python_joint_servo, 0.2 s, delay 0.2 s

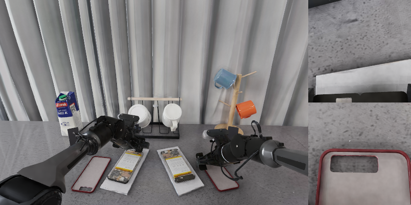R joints 8 117 -84 9 23 -12, 524 -217 27, 63 13 -76, 23 -97 2, 97. L joints -23 139 -129 3 46 -5, 589 79 44, 62 -18 -77, -29 -96 -1, 66. Camera 5 -8 476, 92 0 -39, 0 -100 0
right.servo_j([0.140, 2.043, -1.463, 0.153, 0.405, -0.216])
right.gripper.move(0.097)
left.servo_j([-0.394, 2.432, -2.256, 0.049, 0.798, -0.088])
left.gripper.move(0.066)

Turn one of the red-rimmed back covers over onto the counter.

right.servo_j([0.138, 2.035, -1.460, 0.158, 0.393, -0.206])
left.servo_j([-0.405, 2.418, -2.242, 0.058, 0.780, -0.105])
left.gripper.move(0.061)
